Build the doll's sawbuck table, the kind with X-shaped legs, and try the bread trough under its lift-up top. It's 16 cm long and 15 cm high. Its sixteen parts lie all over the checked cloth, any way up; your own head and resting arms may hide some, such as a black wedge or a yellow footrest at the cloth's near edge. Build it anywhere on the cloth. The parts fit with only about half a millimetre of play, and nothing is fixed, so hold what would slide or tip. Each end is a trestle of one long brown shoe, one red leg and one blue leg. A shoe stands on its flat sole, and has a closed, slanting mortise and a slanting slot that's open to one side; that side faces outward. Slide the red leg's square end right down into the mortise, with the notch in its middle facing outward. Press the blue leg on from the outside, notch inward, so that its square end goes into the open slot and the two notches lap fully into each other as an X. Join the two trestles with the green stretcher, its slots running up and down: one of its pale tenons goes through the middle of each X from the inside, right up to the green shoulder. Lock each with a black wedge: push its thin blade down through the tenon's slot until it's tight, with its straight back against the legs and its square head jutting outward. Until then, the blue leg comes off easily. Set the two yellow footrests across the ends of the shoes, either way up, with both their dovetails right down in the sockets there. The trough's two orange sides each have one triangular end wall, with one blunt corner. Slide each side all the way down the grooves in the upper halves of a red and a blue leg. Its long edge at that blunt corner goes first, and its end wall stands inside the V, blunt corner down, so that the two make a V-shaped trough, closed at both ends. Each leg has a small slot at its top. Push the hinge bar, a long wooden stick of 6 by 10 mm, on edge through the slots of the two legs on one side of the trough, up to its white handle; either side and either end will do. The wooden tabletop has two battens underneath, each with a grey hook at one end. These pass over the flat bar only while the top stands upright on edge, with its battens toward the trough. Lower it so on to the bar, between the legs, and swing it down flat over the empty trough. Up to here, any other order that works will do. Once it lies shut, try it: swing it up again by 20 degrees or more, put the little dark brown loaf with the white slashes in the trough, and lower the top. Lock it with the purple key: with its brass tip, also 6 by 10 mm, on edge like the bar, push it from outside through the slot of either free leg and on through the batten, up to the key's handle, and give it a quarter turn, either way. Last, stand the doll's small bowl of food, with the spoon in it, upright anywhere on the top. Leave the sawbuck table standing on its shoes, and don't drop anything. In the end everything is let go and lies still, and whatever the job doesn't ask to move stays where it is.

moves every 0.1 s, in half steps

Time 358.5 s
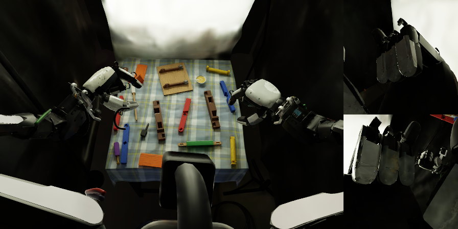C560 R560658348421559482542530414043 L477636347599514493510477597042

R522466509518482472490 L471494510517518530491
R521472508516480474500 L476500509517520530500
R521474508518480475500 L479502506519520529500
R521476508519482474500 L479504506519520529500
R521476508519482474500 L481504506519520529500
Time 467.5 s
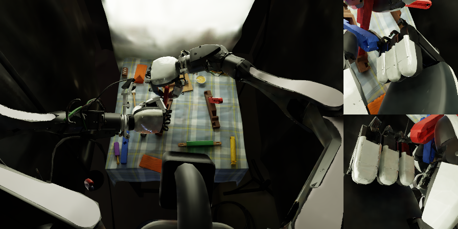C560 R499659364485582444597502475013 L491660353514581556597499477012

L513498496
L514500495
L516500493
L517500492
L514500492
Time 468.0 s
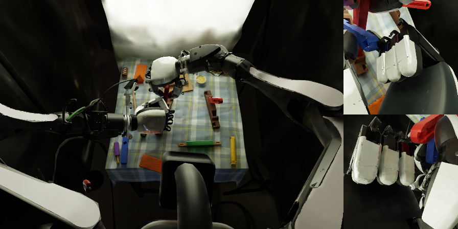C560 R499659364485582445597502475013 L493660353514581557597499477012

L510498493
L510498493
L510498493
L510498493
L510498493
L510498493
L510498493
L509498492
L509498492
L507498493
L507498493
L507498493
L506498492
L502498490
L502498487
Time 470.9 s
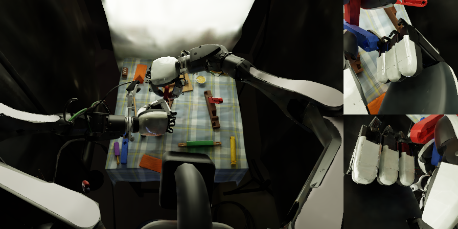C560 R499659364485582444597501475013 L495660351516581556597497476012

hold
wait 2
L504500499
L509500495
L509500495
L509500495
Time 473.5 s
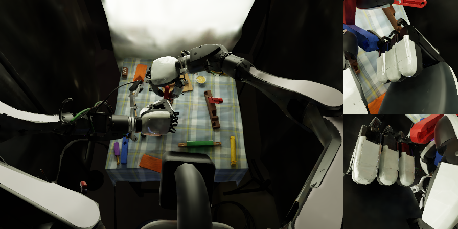C560 R499659364485582445597501476013 L497661351517582555597496476012

L503498500
hold
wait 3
R501500501499500499529
R501502501499500499529
R499500501499500501522
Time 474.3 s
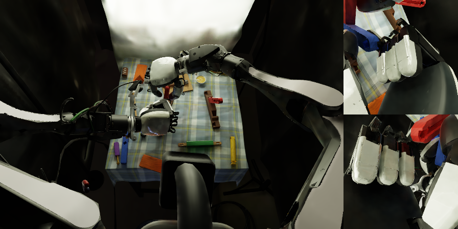C560 R499660364486582444597501477026 L497661351518582555597496475012

R503498503499502501514
R507500504500504500509
R505500506500502500507
R505500506500502500506
R505500506500502500505
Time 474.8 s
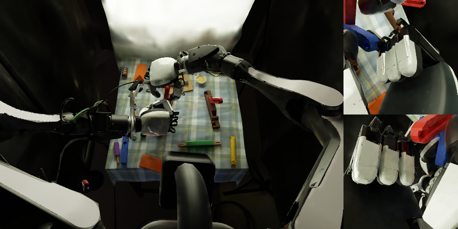C560 R498660363485582444597501477033 L497661351518582555597496475012

R505498506
R505498506
R505498506
R505498506
R505498506
R509478519504506502500
R513458532508508506500
R528438515511518512500
R541430494511528514500
R554452463507532513500
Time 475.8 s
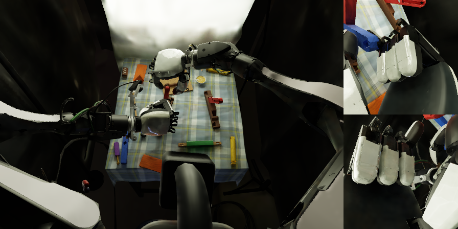C560 R502649364472583451593510464033 L497661351518582555597496475012

R561476448501536510500
R551490461500526506500
R549498462500526506500
R549498459498534507500
R551500446494538508500
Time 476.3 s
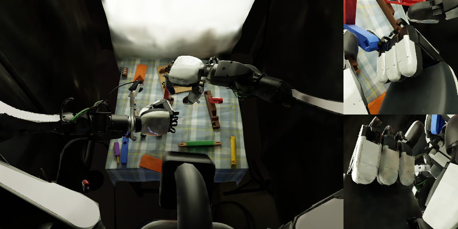C560 R511647354455579459580516442033 L497661351518582555597496475012

R553500448496538507500
R554500452497538506500
R551502452497538506500
R550504451496540507500
R548508449494540505500
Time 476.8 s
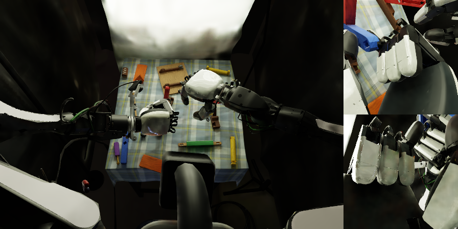C560 R521647343438574473556518419033 L497661351518582555597496475012

R550516451494540503500
R547520451491540503500
R544534450490538501500
R543544452489536500500
R534562463487532498500
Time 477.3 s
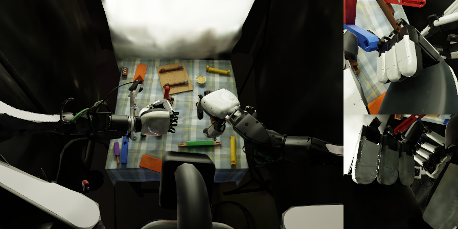C560 R531654332430570490526512404033 L497661351518582555597496475012

R522572474487530498500
R512564481489522497500
R502560482489514500500
R500554489491512503500
R503550492494512500500
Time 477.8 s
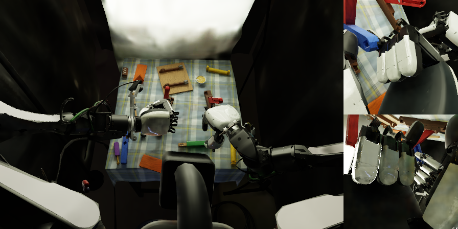C560 R535668329429570497509504400033 L497661351518582555597496475012

R502542493496508498500
R497534494496506501500
R499522496
R499518499499502499500
R500516500
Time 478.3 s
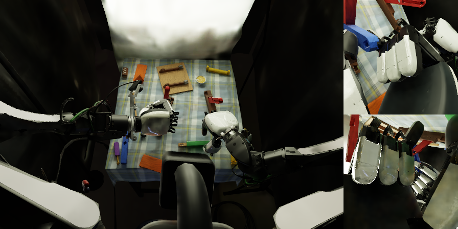C560 R534673328428570498505502400033 L497661351518582555597496475012

R499516501497502500500
R501518501
R501518501499500499500
R501514501
R501508501
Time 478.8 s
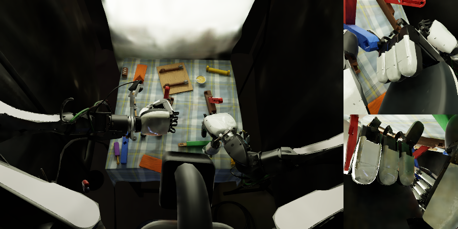C560 R535677328429571497505500400033 L497661351518582555597496475012

hold
hold
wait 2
R490510501
R482516501
R477518496
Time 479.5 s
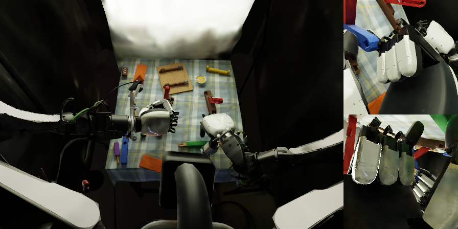C560 R533679329429570498504501400033 L497661351518582555597496475012

R479516495
R483514497499498499500
R484512498
R484510498
R486510500
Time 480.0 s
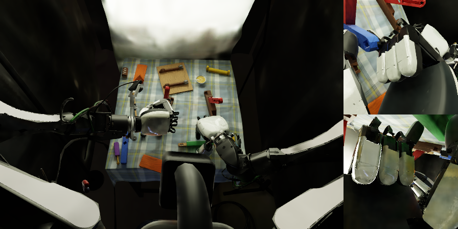C560 R529682328430571497505501400033 L497661351518582555597496475012

R486510500
R490508498
R494504500
hold
hold
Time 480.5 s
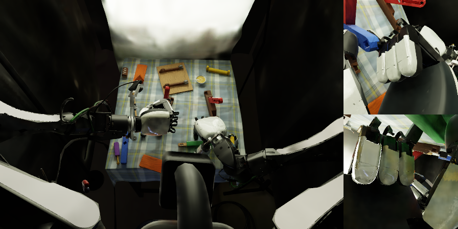C560 R528683328429571497505500400033 L497661351518582555597496475012

hold
hold
R500500500500500500465
R500500500500500500465
R500500500500500500480
R500500500500500500485
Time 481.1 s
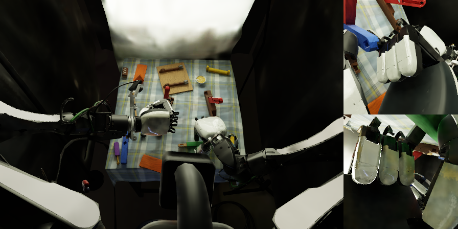C560 R528683328430571497505500400019 L497661351518582555597496475012

R500500500500500500485
R500500500500500500485
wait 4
R499476499 L500500500499500499522
R497452497 L500500500499500499522
R494430508500502503490 L500498500499500499516
R491420522503506503490 L500498500500500500511
R492424527504506504490 L500500500500502500508
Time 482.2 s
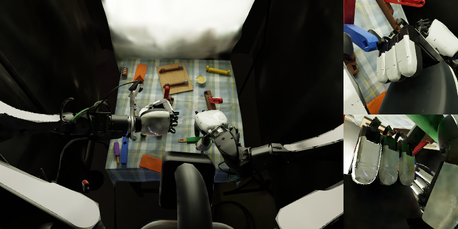C560 R527672329430572497503499400019 L497661350518582554597495475023

R483448546504514504490 L500500500500500500506
R478470564503524503490 L500500500500500500506
R472480570504524504490 L500500500500500500505
R464490570504522504490 L501500501500500500505
R462498571503524503490 L500500500500500500505
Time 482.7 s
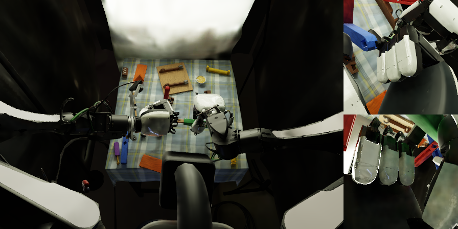C560 R525667342430571510486500401019 L497661350519582553597494475024

R468502560501520501490 L500498500500500500505
R466500546501512501490 L500476500500498497505
R469502537501508501490 L499454501497496494505
R478500523 L497460503499496496505
R488498511 L494476503492490488500
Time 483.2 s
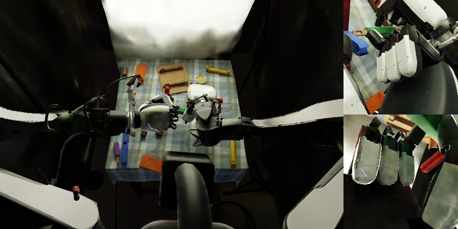C560 R519668353431570518474500403019 L497654351521583552597490478025

R496498501 L493488498482484481500
L493492498477480475500
L493492498477480472500
L493494498477480472500
L494498497477480472500
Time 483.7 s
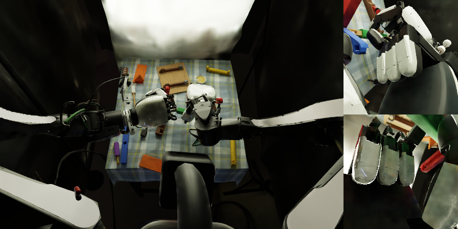C560 R519668353431570519474500403019 L495653351531586540594467498025

L494500497477480472500
L493500498475480474500
L496502498475480474500
L496502498477480472500
L497504497477480472500
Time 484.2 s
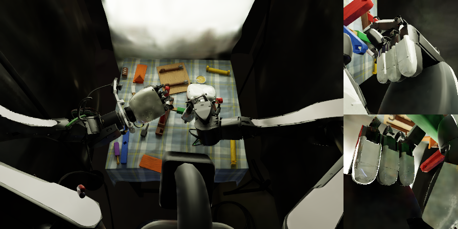C560 R519668353431570519474500403019 L493653351544585530583449522025

L497504497477480472500
L497504497477482472500
L494504497475482474500
L494504497477480475500
L496502498478480474500
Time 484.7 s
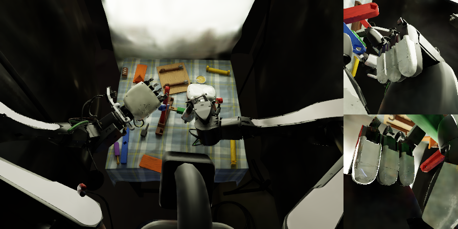C560 R519668353431570519474500403019 L491653351559578522564439546025

L497504497477480472500
L496506498477480472500
L494506497475480474500
L494506497477480475500
L494506497477480475500
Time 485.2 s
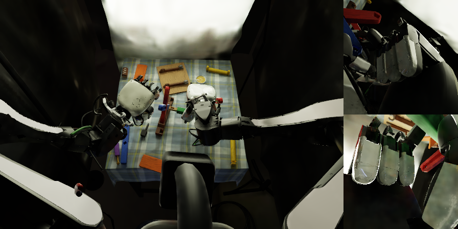C560 R519668353431570519474500403019 L490654351572567519540438568025

L494508497477480472500
L499510501481482477500
L500514506484486482500
L503510503490492490500
L503504500
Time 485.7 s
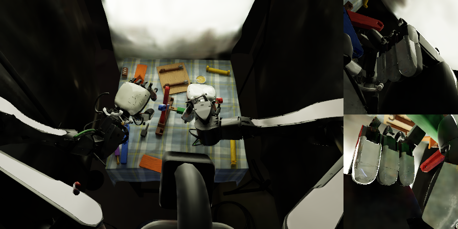C560 R519668353431570519474500403019 L489657351579558519522443579025

hold
hold
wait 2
L513510502500500500505
L523518504501500499505
L525518501500502497505
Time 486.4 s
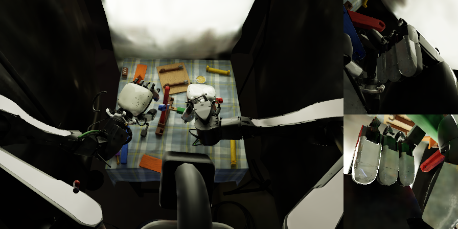C560 R519668353431570519474500403019 L492658352580557520522443579025

L520516501499502499505
L516514502500500500505
L516512502500500500505
L514512500499500499505
L510506502500500497505
